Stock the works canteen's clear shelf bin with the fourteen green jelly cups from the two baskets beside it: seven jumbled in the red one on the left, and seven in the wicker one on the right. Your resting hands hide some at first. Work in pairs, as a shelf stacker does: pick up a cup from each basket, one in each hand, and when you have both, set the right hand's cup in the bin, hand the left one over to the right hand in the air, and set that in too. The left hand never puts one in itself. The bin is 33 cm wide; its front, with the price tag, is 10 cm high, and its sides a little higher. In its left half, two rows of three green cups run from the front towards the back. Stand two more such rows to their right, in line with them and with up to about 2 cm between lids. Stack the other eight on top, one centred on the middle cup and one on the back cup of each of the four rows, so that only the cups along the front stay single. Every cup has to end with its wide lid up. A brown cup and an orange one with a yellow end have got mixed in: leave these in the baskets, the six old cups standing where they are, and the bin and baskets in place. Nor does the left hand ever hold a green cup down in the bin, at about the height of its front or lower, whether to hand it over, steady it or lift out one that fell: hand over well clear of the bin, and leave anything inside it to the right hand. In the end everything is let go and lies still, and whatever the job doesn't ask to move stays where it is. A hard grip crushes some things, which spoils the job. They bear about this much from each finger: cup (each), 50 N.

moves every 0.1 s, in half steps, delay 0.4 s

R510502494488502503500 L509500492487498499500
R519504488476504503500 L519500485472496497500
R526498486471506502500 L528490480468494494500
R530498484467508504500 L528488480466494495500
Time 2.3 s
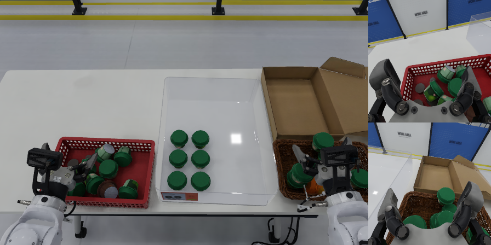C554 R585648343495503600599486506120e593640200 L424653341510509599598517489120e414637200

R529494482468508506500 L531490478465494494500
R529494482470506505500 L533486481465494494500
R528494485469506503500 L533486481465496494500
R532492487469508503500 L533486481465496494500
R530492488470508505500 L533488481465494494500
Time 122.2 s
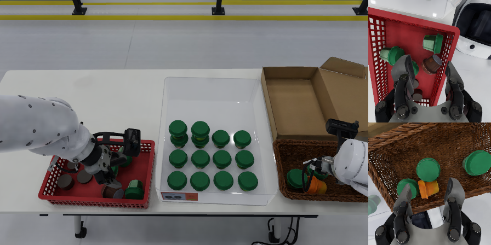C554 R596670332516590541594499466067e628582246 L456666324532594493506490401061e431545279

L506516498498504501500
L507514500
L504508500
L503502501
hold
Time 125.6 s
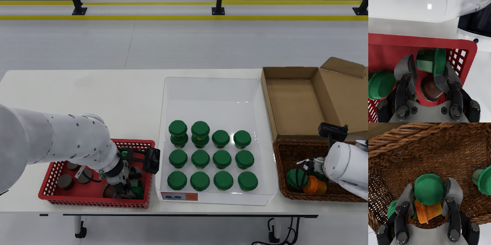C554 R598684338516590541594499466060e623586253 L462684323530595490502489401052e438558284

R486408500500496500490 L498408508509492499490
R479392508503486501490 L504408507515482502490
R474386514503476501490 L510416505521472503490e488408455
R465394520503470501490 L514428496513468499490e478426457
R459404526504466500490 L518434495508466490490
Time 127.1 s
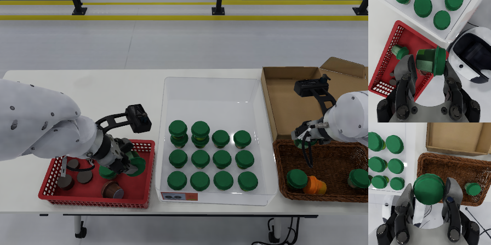C554 R572644346494590542599499517060e620569257 L466646326540590518552494415052e428528268

R441498530500476500490e466516536 L516470499491480482490
R441498526501478502490 L515472502492482484490
R444500528500478500490 L515474502490482485490
R439502531500474500490 L523472502488482481490
R444500528500478500490 L521472503491484482490
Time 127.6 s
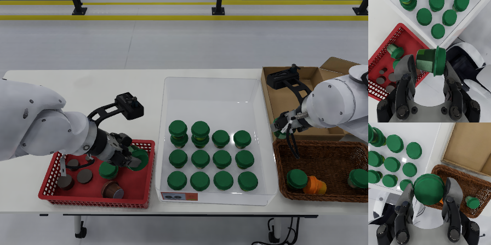C554 R558643352485590540593499536060e614569265 L469639327548586520565481426052e424526265

R449504528502480499490 L521476508491486482490e476508496
R441506530502476499490 L528476506487486480490e477514501
R442506527501478502490 L526480507487488482490
R450518529501484502490 L528488506487490482490
R452532528500488500490 L531492509484490479490
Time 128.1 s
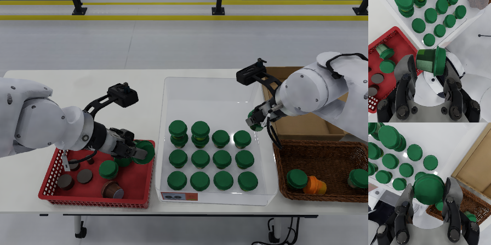C554 R544644358478590537584499555060e603570273 L473634328557580520571465439052e420527264

R451538524500488500490e446536523 L530496507484492482490
R472524515502494499490e468528513 L518496505491496489490
R488526507 L518498505491498489490
R492528505 L522498505487496487490
R492532505 L522498505489496486490
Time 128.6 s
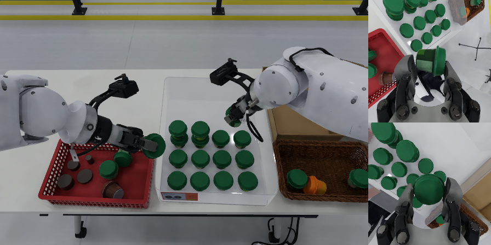C554 R529650364472590533573498568060e592574279 L480631329567573516570446452052e417531266

R493528504500498500490 L518496505490498488490
R495522503 L515498505492498491490
R499512503 L515498505492498491490
R499504503 L515498502491500489490e490524511
L515498505491500489490e489528512
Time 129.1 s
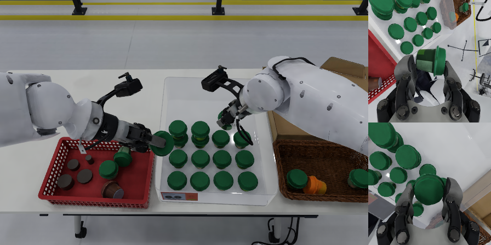C554 R527656365471590533573499568060e587579281 L484631330573567511565435460052e416536269

L516496506491500489490
L516496506491500489490
L510498505496500493490
L504498502
L503498501
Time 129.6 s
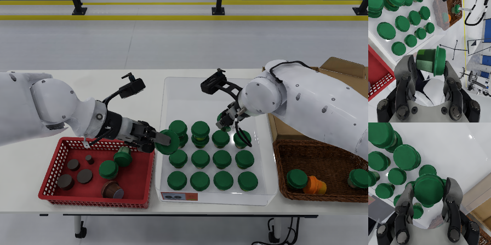C554 R527658365471590532573499568060e586580281 L487631331578562506560427466052e414540271

L503498501
L503496501
L503498501
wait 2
R495516503 L513498501492502491490
R490534506 L524498504484504482490
R492546503 L523502507484506482490
R500544500 L519502507488504484490
R503536501 L516500506491502486490
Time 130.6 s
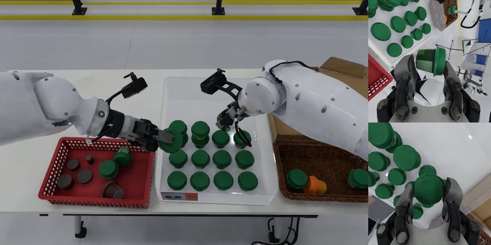C554 R526659366471590533573498569060e585581281 L490630331582558503555423469052e415545273

R500528500 L512502504492502491490
R500522500 L509502504494502494490
R500518500 L509500504493502493490
R503516501 L511500502492502491490
R502516499 L511502502492502491490
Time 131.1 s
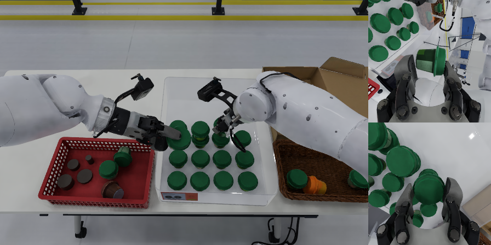C554 R525668367471590533573499569060e581585282 L494630332589546494543413476052e415554277

R502518499 L511500502493504493490
R502518499 L511500502493502493490
R502510499 L508500505497500495490e498522504
R503504501 Le496514500
hold
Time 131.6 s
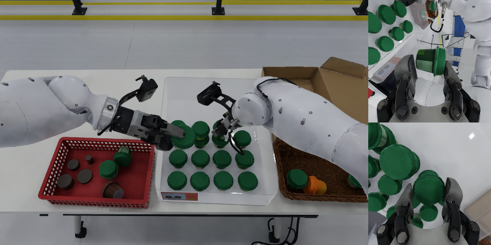C554 R524672367471590533573499569060e580587282 L497630333591539489537409481052e416559279

hold
L497502499
hold
hold
hold
